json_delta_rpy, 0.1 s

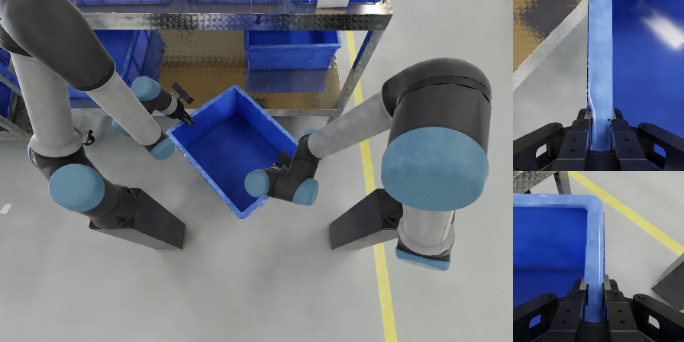R 147 -130 -227, 43 -48 -77, -74 -67 0, 10. L 384 281 -231, 23 -25 -94, -74 -67 -1, 10. Camera -225 9 685, 38 0 -92, 0 -100 0

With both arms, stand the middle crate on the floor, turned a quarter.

{"right": {"position": {"x": -26.6, "y": -3.2, "z": -10.5}, "rotation": {"roll": 0.1, "pitch": 0.0, "yaw": -2.5}, "grip": 0.00}, "left": {"position": {"x": -10.3, "y": -16.9, "z": -10.4}, "rotation": {"roll": 0.2, "pitch": 0.2, "yaw": -2.5}, "grip": 0.01}}
